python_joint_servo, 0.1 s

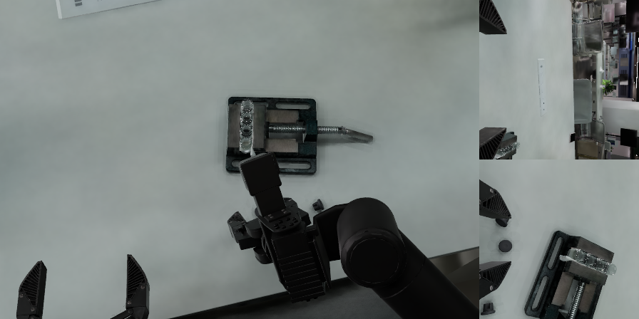R joints -12 -11 30 -109 -77 63 -72, 413 -27 49, 48 8 -87, 14 -99 -1, 56. L joints 46 14 5 -149 13 22 0, 371 216 227, 96 -15 -24, -15 -99 2, 108. Camera 158 66 1095, 31 -7 -95, -22 -97 0
right.servo_j([-0.211, -0.190, 0.531, -1.894, -1.336, 1.103, -1.265])
right.gripper.move(0.056)
left.servo_j([0.806, 0.237, 0.085, -2.595, 0.227, 0.388, -0.009])
left.gripper.move(0.108)

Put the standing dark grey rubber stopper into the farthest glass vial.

right.servo_j([-0.216, -0.208, 0.544, -1.884, -1.326, 1.084, -1.238])
right.gripper.move(0.039)
